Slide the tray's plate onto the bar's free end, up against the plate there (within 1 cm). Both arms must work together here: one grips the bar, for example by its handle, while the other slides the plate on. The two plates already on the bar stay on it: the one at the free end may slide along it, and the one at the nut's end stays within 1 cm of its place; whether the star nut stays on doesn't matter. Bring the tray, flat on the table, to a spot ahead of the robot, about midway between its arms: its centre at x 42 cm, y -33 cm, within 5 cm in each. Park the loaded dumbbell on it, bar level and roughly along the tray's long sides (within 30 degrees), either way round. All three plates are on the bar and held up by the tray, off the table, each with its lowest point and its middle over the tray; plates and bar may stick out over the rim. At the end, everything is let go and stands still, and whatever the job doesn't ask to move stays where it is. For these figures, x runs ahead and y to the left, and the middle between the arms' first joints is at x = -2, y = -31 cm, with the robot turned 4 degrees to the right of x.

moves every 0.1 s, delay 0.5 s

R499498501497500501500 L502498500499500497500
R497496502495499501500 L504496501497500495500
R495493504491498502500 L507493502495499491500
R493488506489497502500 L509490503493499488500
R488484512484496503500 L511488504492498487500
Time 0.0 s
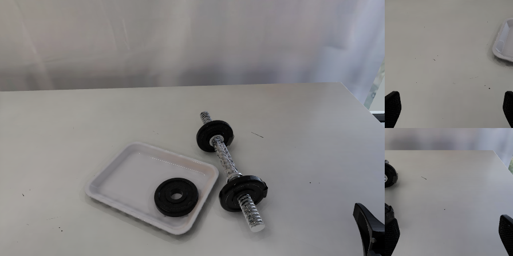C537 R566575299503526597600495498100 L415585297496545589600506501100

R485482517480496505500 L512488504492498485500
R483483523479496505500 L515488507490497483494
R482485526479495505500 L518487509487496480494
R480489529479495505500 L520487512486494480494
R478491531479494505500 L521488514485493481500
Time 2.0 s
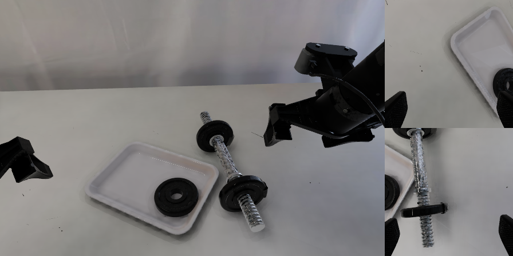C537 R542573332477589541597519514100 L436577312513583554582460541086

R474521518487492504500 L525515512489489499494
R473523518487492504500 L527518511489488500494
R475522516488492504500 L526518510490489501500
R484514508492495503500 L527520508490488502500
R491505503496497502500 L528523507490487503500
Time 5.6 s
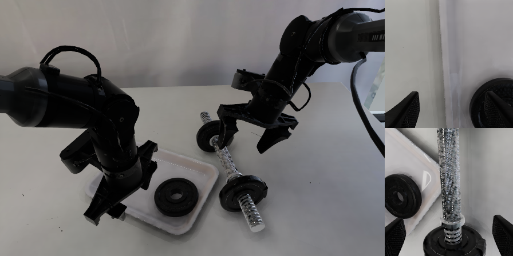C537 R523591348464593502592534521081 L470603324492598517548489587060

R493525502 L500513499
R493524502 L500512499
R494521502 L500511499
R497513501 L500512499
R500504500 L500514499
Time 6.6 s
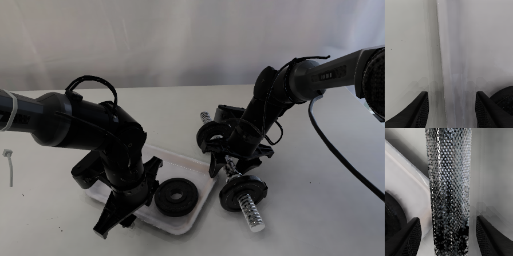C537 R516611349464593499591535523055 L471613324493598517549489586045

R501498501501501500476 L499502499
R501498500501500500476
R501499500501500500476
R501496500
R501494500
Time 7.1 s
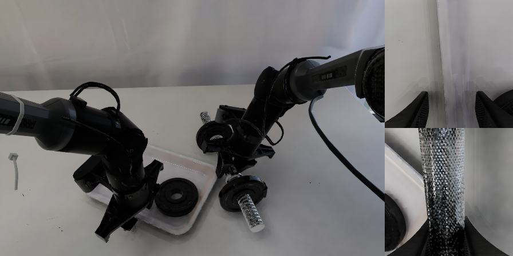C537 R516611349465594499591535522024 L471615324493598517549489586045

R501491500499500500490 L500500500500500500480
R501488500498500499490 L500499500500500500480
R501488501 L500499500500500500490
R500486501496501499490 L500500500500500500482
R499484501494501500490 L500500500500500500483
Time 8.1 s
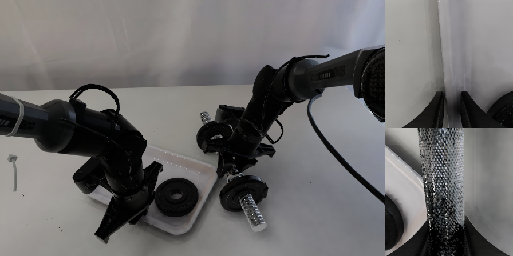C537 R517611349467594497592533523024 L471615324493598517549488586015

R499484502499504502490
R499484502499504502490
R499484502499503502490
R499485502499503501490
R500485502500503501490
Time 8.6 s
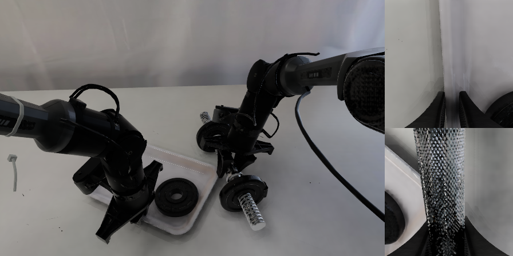C537 R517611348470595488592532521024 L471615324494598517548488587013

R500486502
R500487502
R499488502
R498489501502498502490
R498490501502498502490
R497490501502498502490
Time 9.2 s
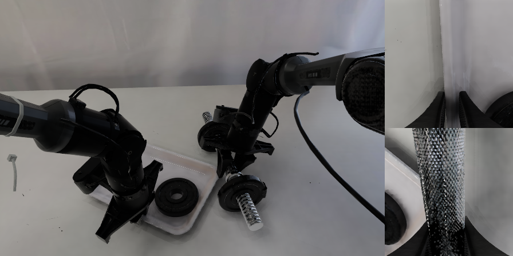C537 R517611348470594486593532518024 L471615324494598518548487587013

R497491501
R497492500
R497492500
R497493500
R497496499
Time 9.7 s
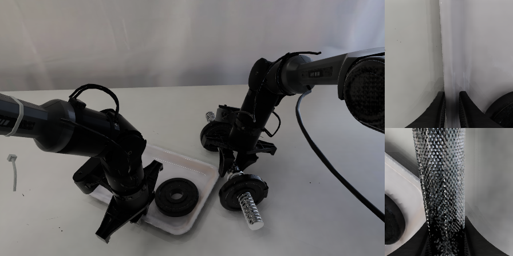C537 R518610348470594486593532516024 L471615325494598518548487587013

R497497500
R497498500
R497497500
R498497500500499500490
R500498500500502500490
R503498499500504500490
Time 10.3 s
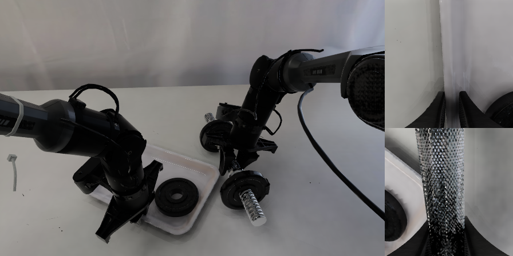C537 R518609348470594486593532516024 L471615325494598518548487587013

R508498499499509500490
R513498499499514500490
R520499501499520500490 L499496502500503500490
R524500505500524500490 L497492504500505500490
R527502510502527500490 L493490509500511500490
R527503514504528499490 L491489513500515500490
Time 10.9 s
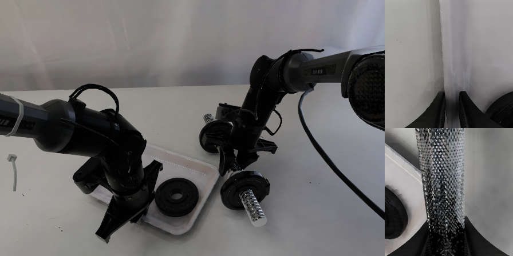C537 R518609347469594485593533516024 L471615325494598518548487587013

R527505515504529499490 L489490518500519500490
R528506515504529499490 L489492522500522500490
R528506514503529499490 L490493525501524499490
R529507514503528498490 L491495527501524499490
R529506514504528498490 L493496527501524499490
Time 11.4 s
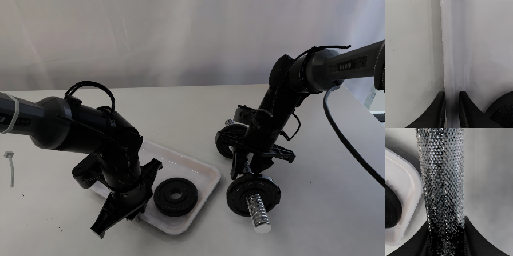C537 R524606342466593485594534494024 L469615326495598518556488582013

R528505515504528498490 L494497528500524499490
R529505515504528498490 L494497527500525500490
R530505515504528497490 L495497526500525500490
R531506516504528497490 L495497524500525500490
R532506516504528497490 L495498523499525500490
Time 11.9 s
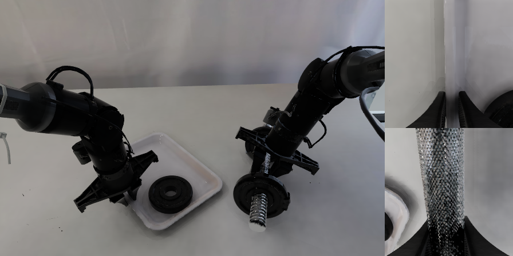C537 R533606340463593493588532464024 L464613334501598518579488561012

R533506516504528497490 L495498523499525501490
R534506516504528496490 L496498523499525501490
R533507516505527496490 L497498521499526501490
R532507516505525495490 L497499521499526502490
R527507517505520495490 L497499520499526502490
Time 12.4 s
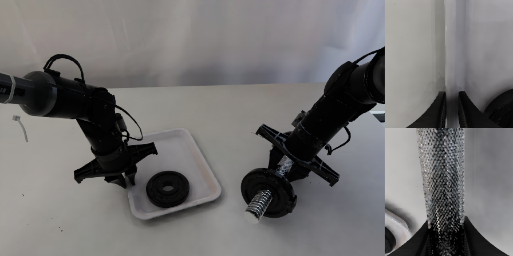C537 R541605338463593502573530439024 L462613345509598517594486530011

R524507518505517495490 L498498520499526502490
R520508518506512495490 L498498520499526502490
R518508518506509494490 L499498520499526501490
R516509518506507494490 L499497519500525501490
R516509518506507494490 L500496519500525501490
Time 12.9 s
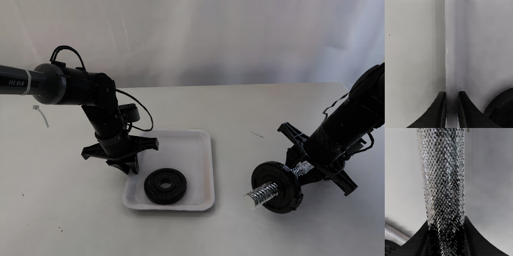C537 R549604337465593509553528420024 L463613355515598512599485495011

R515509518506506494490 L500499518501523501490
R515509518506506494490 L500501517501521501490
R515509517506506494490 L498503514501515501490
R514508516506505495490 L496504512502511501490
R512507513505503496490 L494503510502506501490
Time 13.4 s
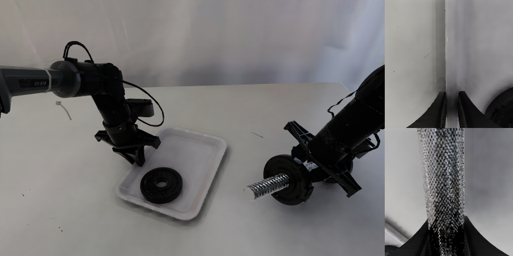C537 R550604337465593511547527416024 L466614362519598504591484461011

R509506509503502497490 L493504508502503501490
R506504505502501497490 L493503507502501501520
R503503503 L492502507501501501520
R502502501 L490495504502499500519
L490485502502496499506
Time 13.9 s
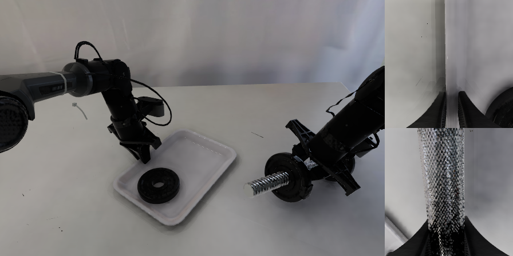C537 R552604340468593515544529415024 L468615365520598498579483440011

L496476493504493500522
L501469485506492501520
L509474479506491503533
L515482480505491504524
L516489483505491505511
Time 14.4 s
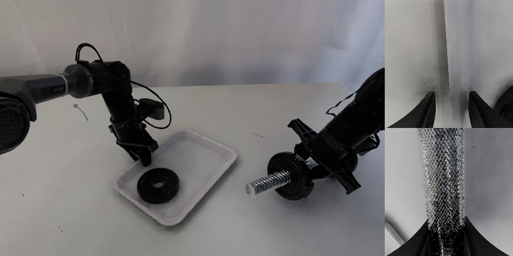C537 R554605342471594518544530415024 L466616364518598497574485435033

L510493492504491503500
L507493495504492502524
L506492497504492501524
L506492497504492501512
L507493498504492501500
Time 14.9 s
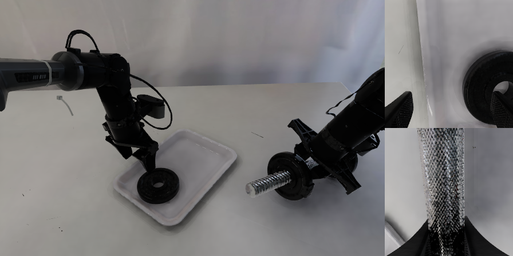C537 R554605342471594518544530415024 L468608355513599500576490436076

L506493499504493501500
L505493500504493500500
L505493500504493500500
L505493500503493500500
L505494502503493500500
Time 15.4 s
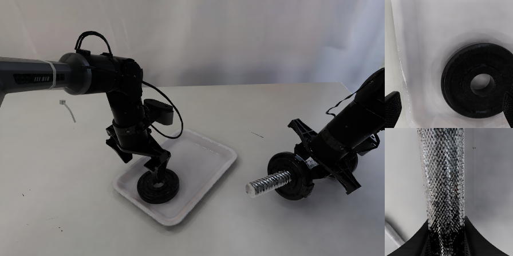C537 R554605342471594518544530415024 L471607349507600502579495438099

L503494504503494499500
L501494505503494499500
L500494506503494498500
L501494506503494498500
L501494506503494498500
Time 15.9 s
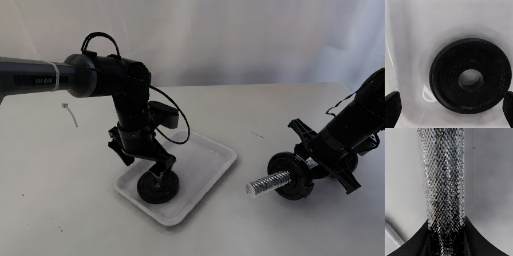C537 R554606342471594518544530415024 L473607346504600503580499439099

L501495506502495498500
L501497505502497499500
L501498503
L501498503
L501498502
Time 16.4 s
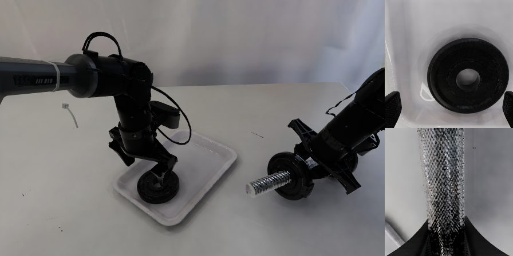C537 R554606342471594518544530415024 L474606346504600504581499441099

hold
hold
hold
hold
hold
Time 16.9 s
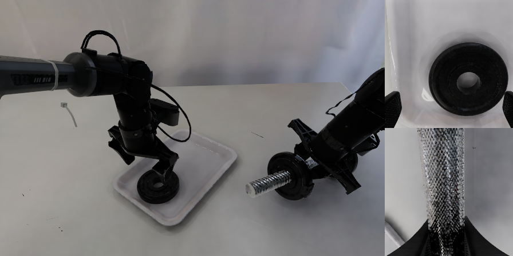C537 R554606342471594518544530415024 L474606347504600506583500444099

L503503499499500501500
L506505498498500501500
L509510496496500502500
L512516492494500503500
L510519491494500504500
L506519492495500503500
L502518494496500502500
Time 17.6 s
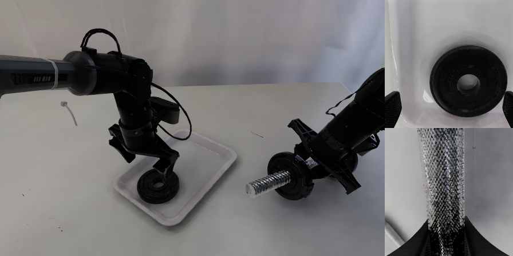C537 R554606342471594518544530415024 L475605348505600507583500444099

L499517495497500502500
L498516496
L499516496
L499515496
L498516495
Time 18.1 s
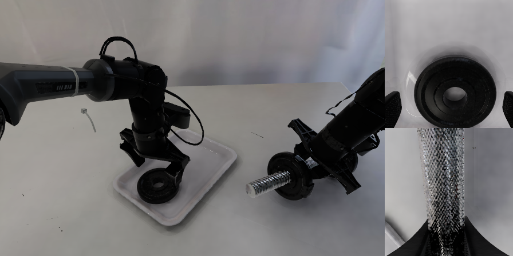C537 R554606342471594518544530415024 L479609347503600504583500444099

L498517495
L498516495
L497514495
L497511495
L498510496
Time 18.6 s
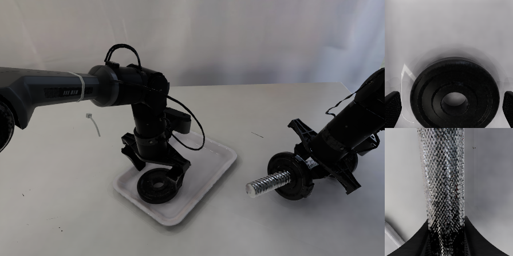C537 R554606342471594518544530415024 L479612347503600503583500444099

L498509496
L498509496
L498507496
L498505497
L499503498
